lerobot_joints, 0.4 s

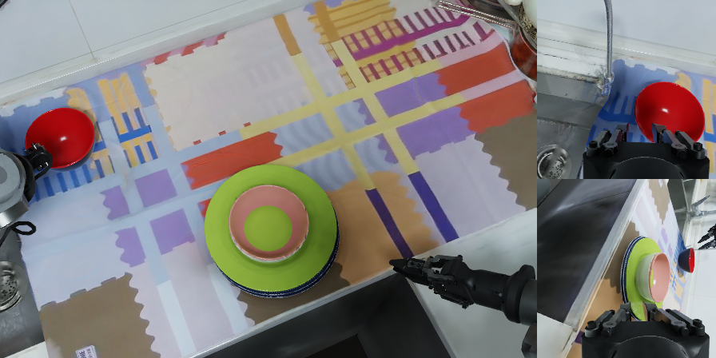R joints -6 -19 -84 123 -39 7 20, 308 -276 109, 65 54 -53, 41 34 85, 20. L joints -10 -53 53 -72 -120 27 -48, 709 202 99, 58 -3 -81, 16 -98 15, 35. Camera 132 12 1004, 39 -16 -90, -39 -92 0
{"right_j1.pos": -6.0, "right_j2.pos": -19.5, "right_j3.pos": -84.3, "right_j4.pos": 123.2, "right_j5.pos": -38.9, "right_j6.pos": 7.3, "right_j7.pos": 19.5, "right_grip.pos": 22, "left_j1.pos": -10.1, "left_j2.pos": -52.7, "left_j3.pos": 53.4, "left_j4.pos": -72.2, "left_j5.pos": -120.2, "left_j6.pos": 27.0, "left_j7.pos": -47.6, "left_grip.pos": 39}

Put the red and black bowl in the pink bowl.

{"right_j1.pos": -6.0, "right_j2.pos": -19.5, "right_j3.pos": -84.3, "right_j4.pos": 123.2, "right_j5.pos": -38.9, "right_j6.pos": 7.3, "right_j7.pos": 19.5, "right_grip.pos": 23, "left_j1.pos": -12.6, "left_j2.pos": -52.7, "left_j3.pos": 57.0, "left_j4.pos": -70.5, "left_j5.pos": -121.5, "left_j6.pos": 25.9, "left_j7.pos": -45.4, "left_grip.pos": 39}
